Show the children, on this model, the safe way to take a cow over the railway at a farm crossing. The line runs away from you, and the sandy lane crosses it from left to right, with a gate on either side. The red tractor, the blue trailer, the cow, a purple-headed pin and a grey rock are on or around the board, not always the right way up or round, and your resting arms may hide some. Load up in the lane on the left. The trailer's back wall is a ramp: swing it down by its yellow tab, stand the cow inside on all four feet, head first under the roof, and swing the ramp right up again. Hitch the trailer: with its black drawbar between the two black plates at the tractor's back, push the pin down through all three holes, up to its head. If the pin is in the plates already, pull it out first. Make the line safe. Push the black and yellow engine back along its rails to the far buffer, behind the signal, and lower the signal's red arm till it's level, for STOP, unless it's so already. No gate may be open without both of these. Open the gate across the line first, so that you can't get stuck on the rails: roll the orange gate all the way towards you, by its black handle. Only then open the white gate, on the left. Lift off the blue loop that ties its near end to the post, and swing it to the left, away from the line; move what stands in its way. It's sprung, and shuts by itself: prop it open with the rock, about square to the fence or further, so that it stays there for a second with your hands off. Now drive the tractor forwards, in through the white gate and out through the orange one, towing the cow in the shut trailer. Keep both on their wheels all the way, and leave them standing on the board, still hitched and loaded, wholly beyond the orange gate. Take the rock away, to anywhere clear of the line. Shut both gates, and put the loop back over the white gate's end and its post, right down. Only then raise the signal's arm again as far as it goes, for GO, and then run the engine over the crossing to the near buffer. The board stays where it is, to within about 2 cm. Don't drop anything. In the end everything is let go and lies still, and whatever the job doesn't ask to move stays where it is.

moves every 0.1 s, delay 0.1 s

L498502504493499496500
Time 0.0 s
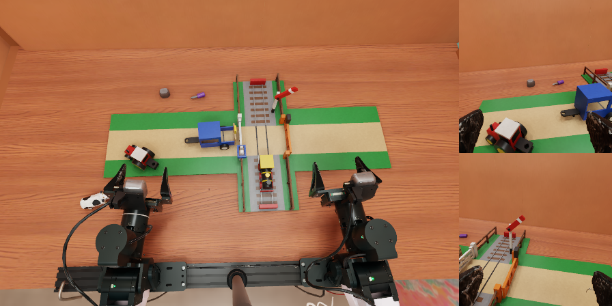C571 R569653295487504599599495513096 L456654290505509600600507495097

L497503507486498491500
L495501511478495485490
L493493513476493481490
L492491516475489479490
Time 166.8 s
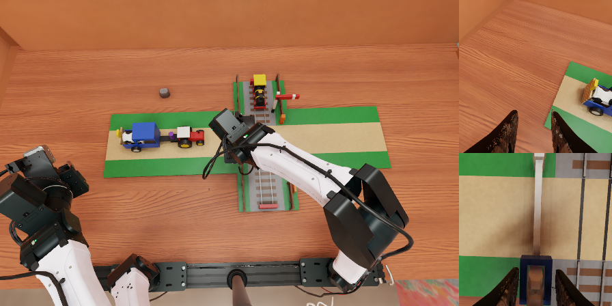C571 R514686312499594533600499505028 L407653290463558573589499546032

R501499501501500500493
R500499502501500500493
R500499501501500500493
R495485503502499504490
R490470505503498507490
R490465505503500507490
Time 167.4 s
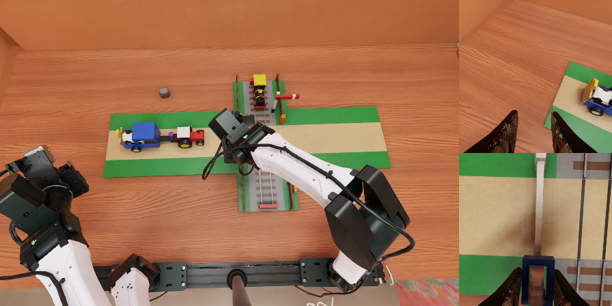C571 R514684312498594534600500505026 L407653290463558573589499546032

R491467505502501507490
R497473504502502503490
R501477504502503500490
R488486497501502500490
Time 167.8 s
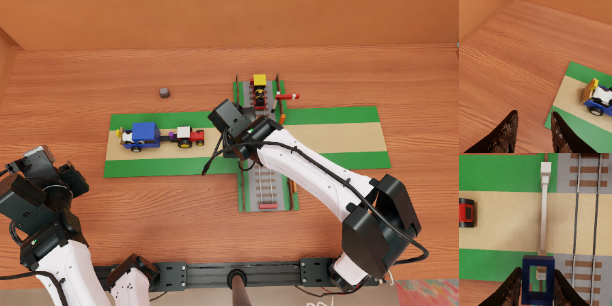C571 R513674312496593536600502505026 L407653290463558573589499546032

R475493491500500500490
R457506483
R447520481500501502490
R467552484497503498490
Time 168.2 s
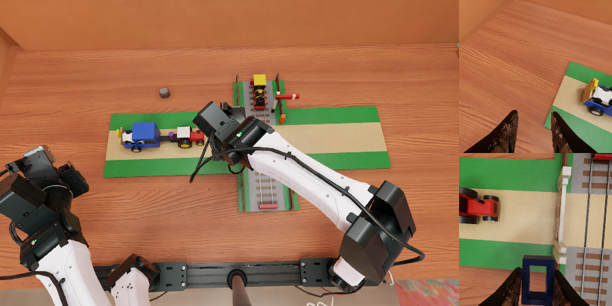C571 R504669308493592538600504509025 L407653290463558573589499546032

R491575489495505496490
R508575494495505494504
R515569494494505493500
R512552496495504494490
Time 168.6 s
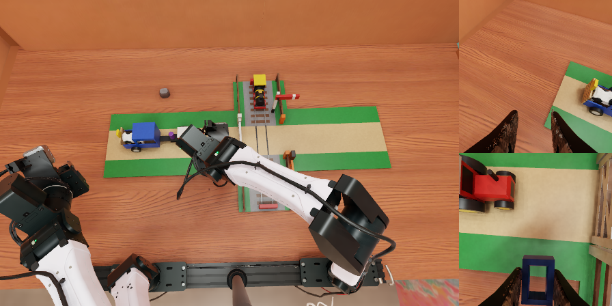C571 R497684304493593537600505509025 L407653290463558573589499546032

R510542498496503495490
R510533498497503496504
R511529497496503496500
R513525499496503495490
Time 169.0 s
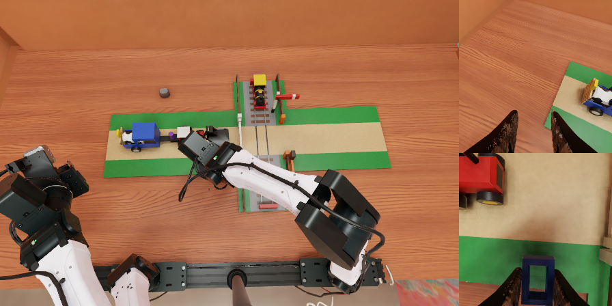C571 R497690304493593537600504508025 L407653290463558573589499546032

R514523501496502495490
R513523501496502495504
R513523501496502495500
R512523500496502495490
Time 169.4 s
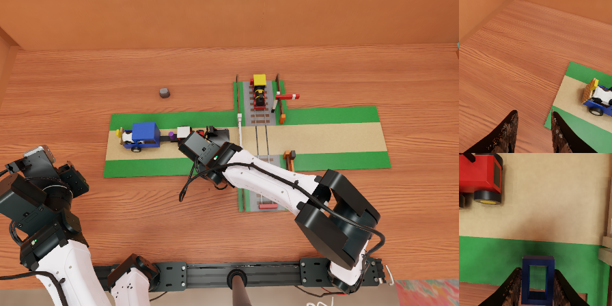C571 R497690304494593537600504507025 L407653290463558573589499546032

R512523500496502495490
R512523500496502495504
R511523500496502495500
R511523500496502495490
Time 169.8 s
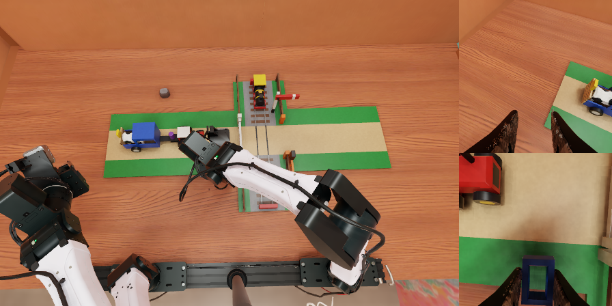C571 R497690304494593537600504507025 L407653290463558573589499546032

R511523500496502495490
R511522500496502495504
R511521500496502495500
R510517500497502496490
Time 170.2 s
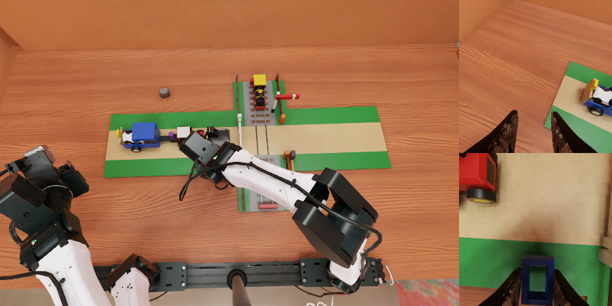C571 R498692304495593536600502507025 L407653290463558573589499546032

R508513500498501498490
R507512500498501498504
R507512500498501498500
R507512500498501498490
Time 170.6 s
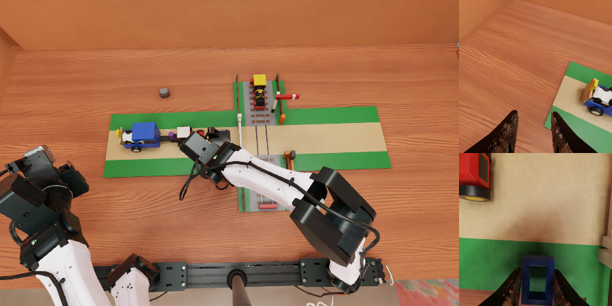C571 R498693304496594535600502507025 L407653290463558573589499546032

R507512500498501498490
R507512500498501498504
R507512500498501498500
R507512499498501498490
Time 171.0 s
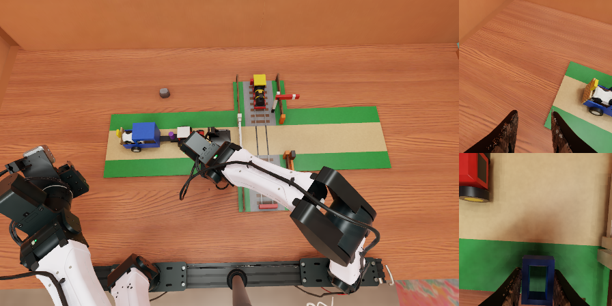C571 R498693305496594535600502507025 L407653290463558573589499546032

R505510499
R502506499499500499504
R500503500
R500503500499500500490
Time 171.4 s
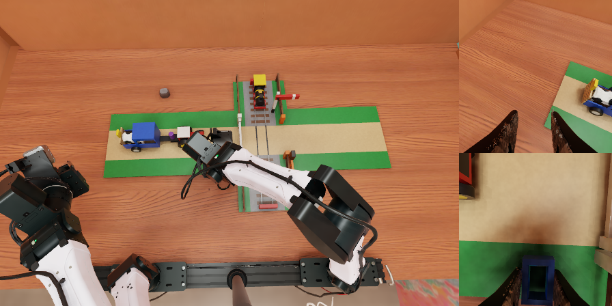C571 R500695304498594534600500506025 L407653290463558573589499546032

R500503500
R500503500499500500504
R500502499
R500502499499500500490
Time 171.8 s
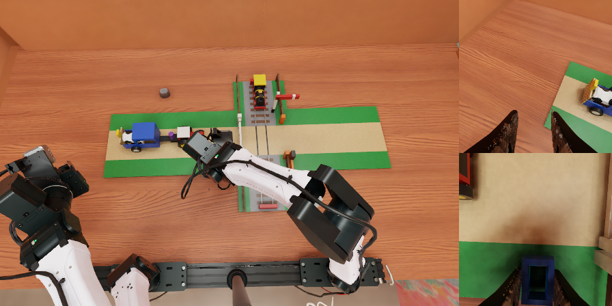C571 R500695305498594534600500505025 L407653290463558573589499546032

hold
R499502499500500500504
R500501499500500500519 L508504512498502499500
R500500500500500500519 L516509524495505497500
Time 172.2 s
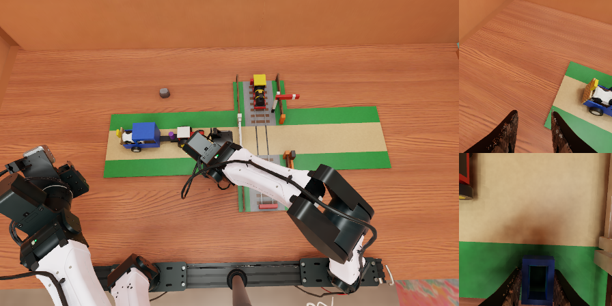C571 R500695305498594534600500505029 L407653290463558573589499546032

R494482498502500502511 L522513537492507495505
R488465496504500505500 L522510545491507495505
R489451491504500505500 L522507551491507497506
R487437491505500508500 L523507553490508497500
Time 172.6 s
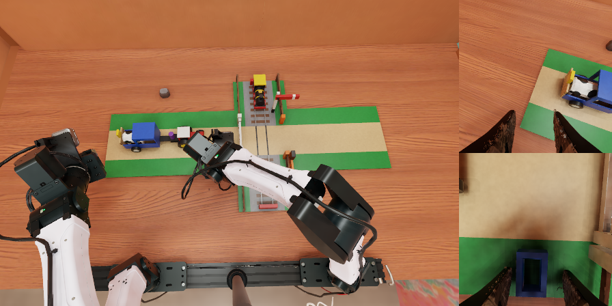C571 R502695303501595532600497505043 L417661302478569569594496534037

R508440493506502511500 L524509553489508498505
R533452495505504513500 L524510554489508498500
R556466493505505511500 L526510555489509499505
R564474496505505510500 L526511555488509499500
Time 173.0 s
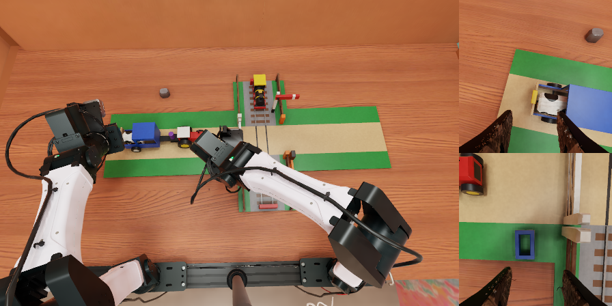C571 R509681300495593535600504502043 L427667320491579560598495521043

R563476495508504509500 L527511556488510500505
R560475495509502508500 L527512557488511501500
R560475495511502506500 L528512558489511502505
R560476496512501504500 L528513558489512503500
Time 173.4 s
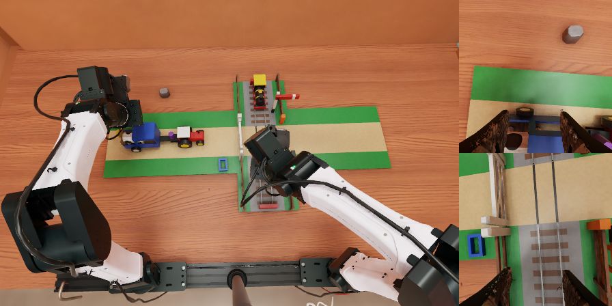C571 R533675300491590543599513493043 L438674338501589546599494509049

R561477495513501502500 L527514556490513504505
R561477496514501501500 L526516555491513504500
R560477496515500498500 L519520547495508504500
R559478496515500496500 L512524539499504504500
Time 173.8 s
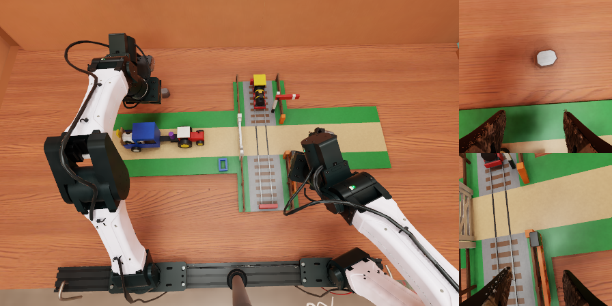C571 R556668300494583556598517486043 L447680356506594533600495496054

R558479496514499493500 L504517521500501503500
R558479496514499492500 L499508510
R557478497514498489500 L498500505
R555478496514497488500 L498497506
